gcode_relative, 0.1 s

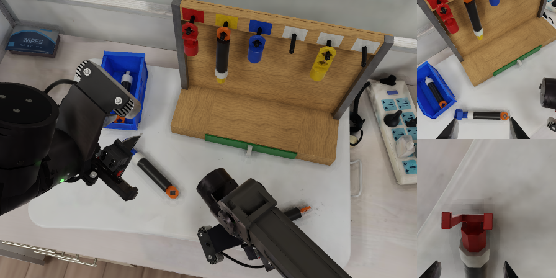R 278 -67 45, 13 -21 -97, 84 54 0, 49. L 301 154 383, 69 -31 -66, -49 -87 -10, 42. Camera 120 1 817, 40 8 -91, 19 -98 0

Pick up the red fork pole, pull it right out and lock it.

T1 G91 G1 X0.1 Y-0.7 Z-4.3 A0.0 B0.0 C0.0 S48.7
T2 G91 G1 X0.0 Y0.0 Z0.0 A0.0 B0.0 C0.0 S43.6
